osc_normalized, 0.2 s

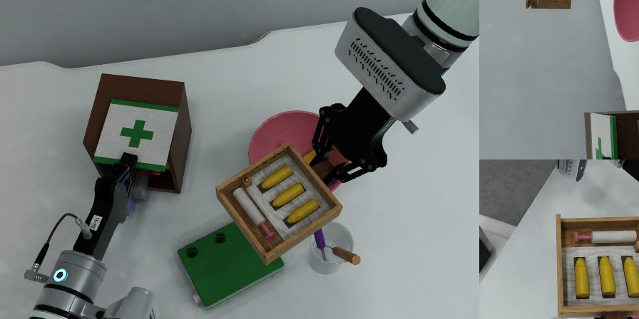R 347 -145 211, -20 45 -87, 91 41 0, 18. L 426 82 149, 89 -44 -11, -10 5 -99, 3. Camera 96 1 806, 42 -8 -90, -18 -98 0

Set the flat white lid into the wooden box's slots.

[0.000, 0.000, 0.000, 0.000, 0.000, 0.000, 1.00, -0.170, 0.105, 0.124, -0.030, -0.011, -0.232, 1.00]
